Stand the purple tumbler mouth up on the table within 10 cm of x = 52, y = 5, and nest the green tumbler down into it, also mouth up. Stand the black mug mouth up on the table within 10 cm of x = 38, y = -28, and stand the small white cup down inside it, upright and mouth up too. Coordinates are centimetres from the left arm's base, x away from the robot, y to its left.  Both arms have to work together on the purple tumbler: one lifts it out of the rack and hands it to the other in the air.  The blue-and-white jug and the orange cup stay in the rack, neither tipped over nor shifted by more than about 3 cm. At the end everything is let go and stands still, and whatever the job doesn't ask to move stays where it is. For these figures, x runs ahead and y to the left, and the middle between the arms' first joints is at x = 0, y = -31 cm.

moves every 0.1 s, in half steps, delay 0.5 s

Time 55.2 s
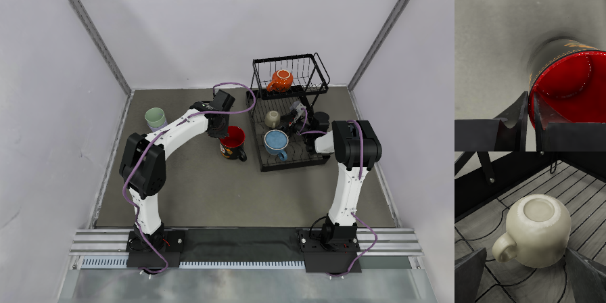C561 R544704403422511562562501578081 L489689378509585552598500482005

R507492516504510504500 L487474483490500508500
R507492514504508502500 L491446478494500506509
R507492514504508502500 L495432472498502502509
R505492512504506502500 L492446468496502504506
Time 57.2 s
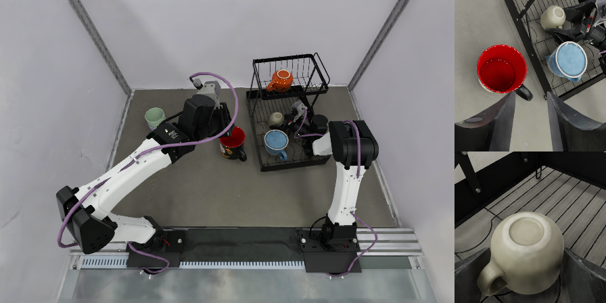C561 R549703403429508570570503571073 L497643357546542578587464468033

R525426443487490515490 L518504463509510482500
R518436429469490522490 L527526477505510488500
R514440421459492526490 L538534494502508494500
R504450418449492531490 L545542514
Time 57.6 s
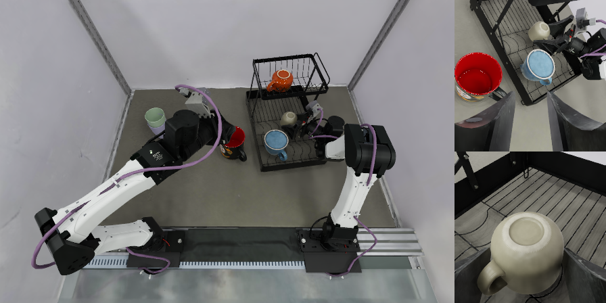C561 R559693399431505572572500569073 L497634348556522580578453458033

R496464414442492533490 L545554522494504506500
R490472416436492533490 L537562518491504510500
R488472417434494533490 L527564513489502513500
R482472419434496533490 L520562507489502515500
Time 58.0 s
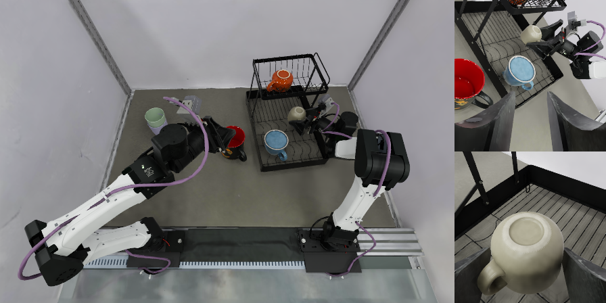C561 R563681394430503571571508570073 L498630343561509579570448451033

R480468421436496533490 L518562507489502515500
R476464425436498531490 L518562507489502515500
R472460429436498531490 L518562507489502515500
R466454432437500529490 L518562507489502515500
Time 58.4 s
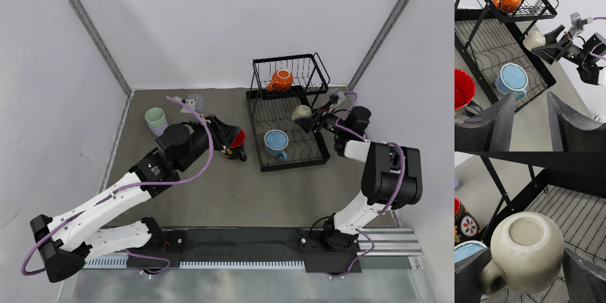C561 R562672385428510568567536565073 L501630345562506578568446450033

R461454434437500529490 L518562507489502515500
R453458434437502527490 L516558505491502514500
R447460437437502527490 L510540501493502510500
R445462441435506525490 L504518498496502504500
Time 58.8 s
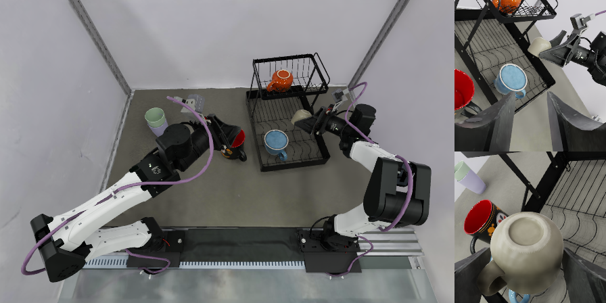C561 R560668378427519566562559552073 L501630345562506578568446450033

R445462443435508523490 L498502498
R443462447437510521490
R441462449437510521490
R438464453437512519490
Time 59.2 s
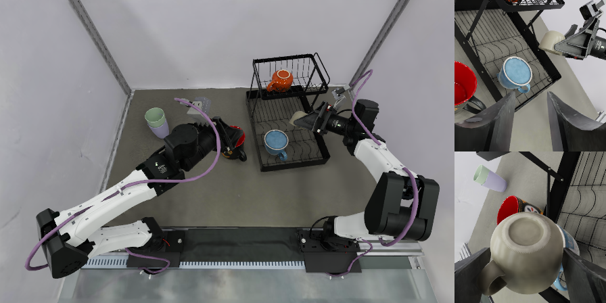C561 R555662371426527561555577533073 L504637346562513577571448452033

R436464457437514517490
R432466459437516515490
R430468461439518515490 L498496500
R428474468439520513490 L498496502
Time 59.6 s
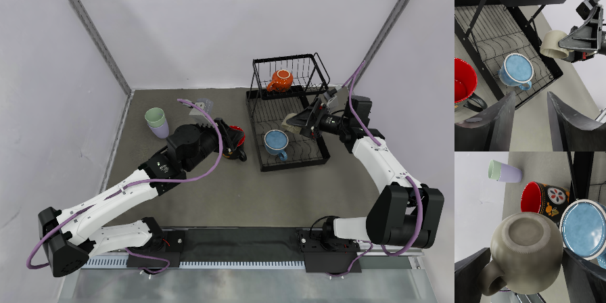C561 R546657366425537555548588507073 L504637345562513577570448452033

R427478474436522511490 L498496502
R423482480436524509490 L498496502
R425488488438524507490 L500496500
R449498491450520505490 L500496500
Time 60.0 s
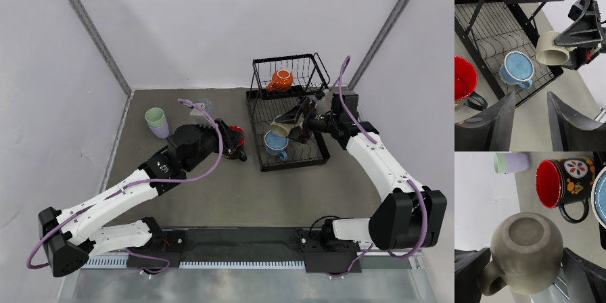C561 R534653362425546547542588479073 L504638345563514577571448452033

R460500492456520502490 L500494500
R466500494462518502490 L498496500
R464496494466516502490 L500496500
R462494492472512503490 L500496500
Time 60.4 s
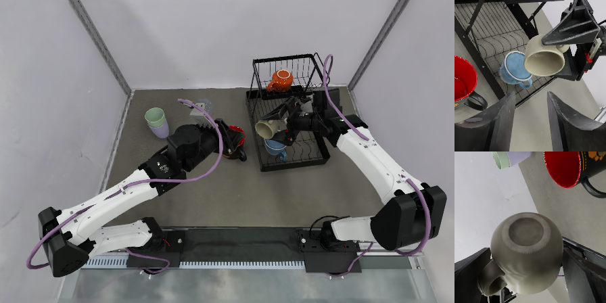C561 R519650360427556539535580451073 L504638345563514577571448452033

R476496491478508501490
R484496493482508501490
R488496493484506501490
R486498491484504501490
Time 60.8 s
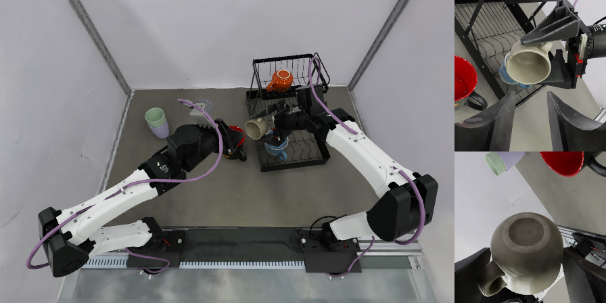C561 R513651361430562535530570435073 L504637345563514577570448452033

R483498489484502501490
R483498489484502501490
R485498489484502501490
R491496488488502501490
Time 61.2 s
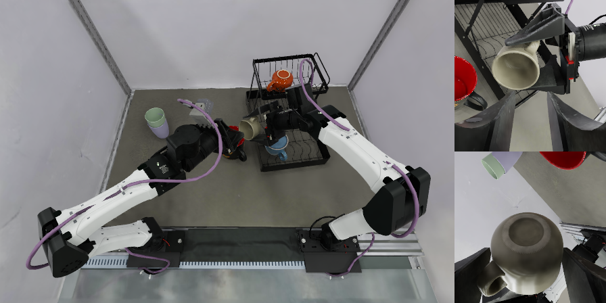C561 R510652361432565533527565429073 L504637345563514577570448452033

R495494488492500500490
R499492488
R499490488
R499490488
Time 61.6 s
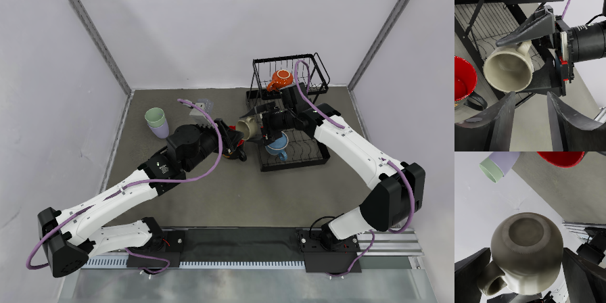C561 R507653361433567531526561425073 L504637345563514577570448452033

R499490488
R499492488
R499492490
R499494490
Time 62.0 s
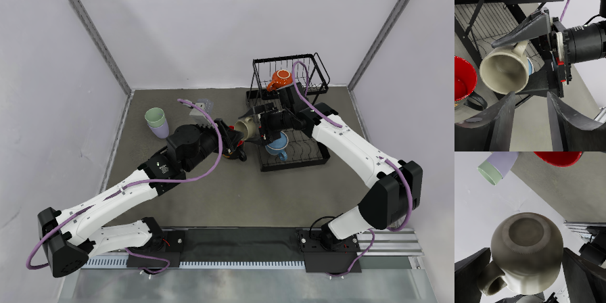C561 R507654361434568531525559423073 L504637345563514577570448452033

R498492492
R498492494
R498492496
R500494498
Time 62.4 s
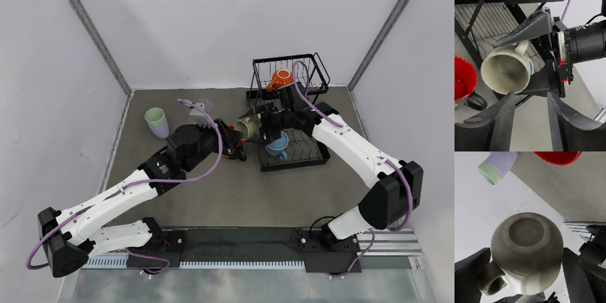C561 R507654361434569530526558423073 L504637345563514577570448452033

R500494498
R500494500
R502496500
R502496500
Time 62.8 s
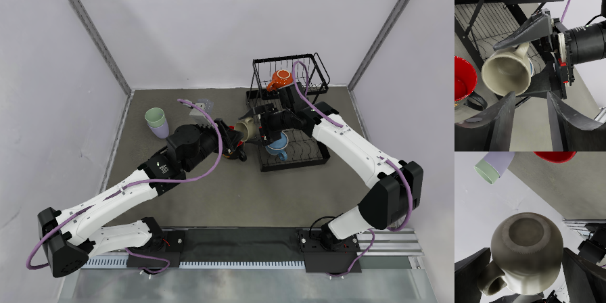C561 R507653360433569528526557422073 L504637345563514577570448452033

R500496500
R500496500
hold
hold
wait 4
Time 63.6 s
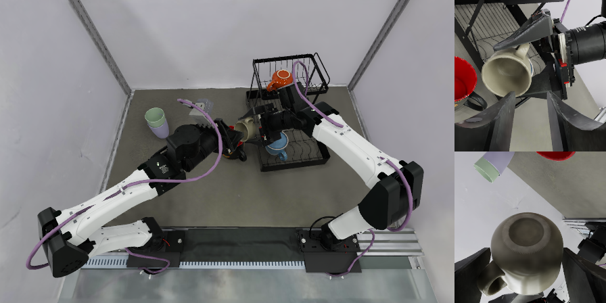C561 R507653360433569528526558423073 L504637345563514577570448452033

L521514511504500498500
L539530522508500494500
L554542533508500492500
L558556533506500494500
L549536528504500496500
L541510524506498494500
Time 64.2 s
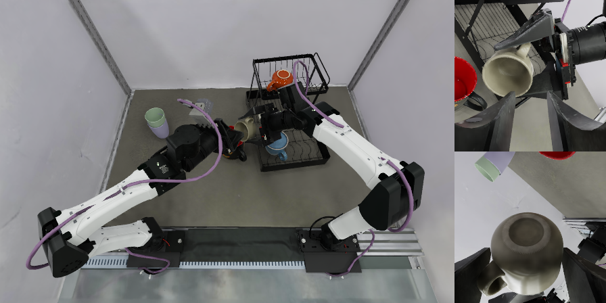C561 R507653360433568528526558423073 L505637346563512577570447451033

L525504515504498496500
L514506509
L506502504
L504500502
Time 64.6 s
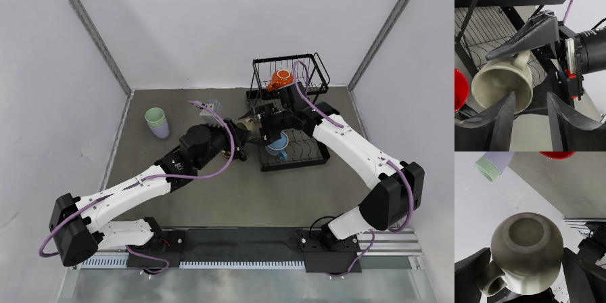C561 R507653360433568528526558423073 L512644351563510577569447450033

L502506500500500500467
L502510500498500502467
L504514500498500504478
R502504500498500500487 L504512498
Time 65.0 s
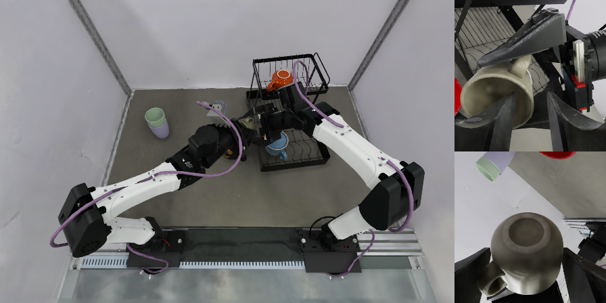C561 R507653360433568529526558423073 L515645353563508577568447450033

R502502500498500500487 L504512500
R502502498498500500487 L506510500
R502502498498500500518 L504510500
R502500498498500500518 L504510500
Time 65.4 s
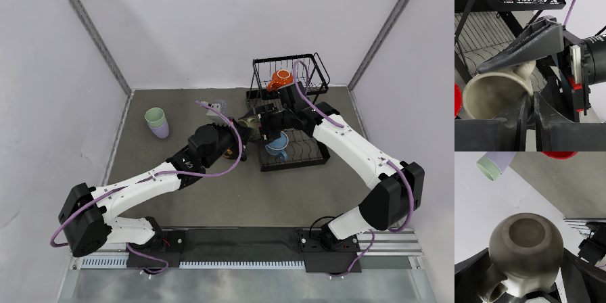C561 R507652360433568529526558423068 L515644353563507578568446450005

R508498498498500500516 L500504494
R514496499 L493488488502500498496
R538484502502502500500 L479474479
R558472505 L465464472504500496496
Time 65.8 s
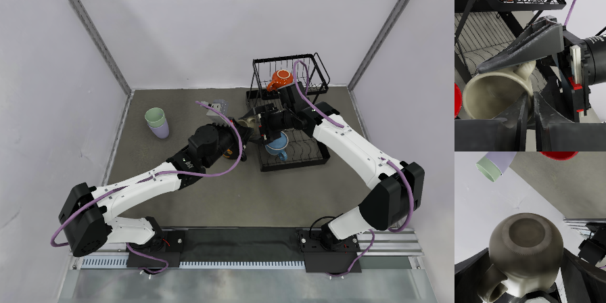C561 R507652360433568529526559423068 L515645353563507578568446450005

R573474508 L469464486496500504496
R575480510 L478470501489500513496
R552500501 L500492532477500523496
R529518488492494492500 L515502553469500530496
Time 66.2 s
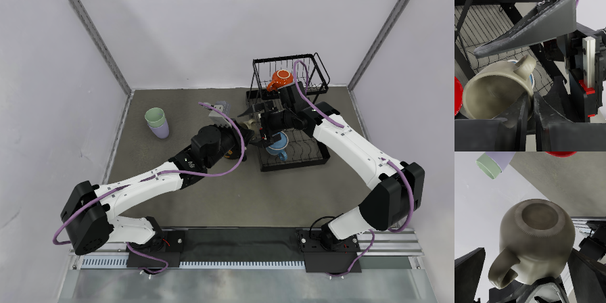C561 R507651360431567528526559423084 L515647353563510577569447451005

R521518483497494490500 L515522565462500536496
R523514481505494488500 L509542560456500538496
R537508482521494481500 L496552548452502538496
R551506481533494476500 L486550541450500537496
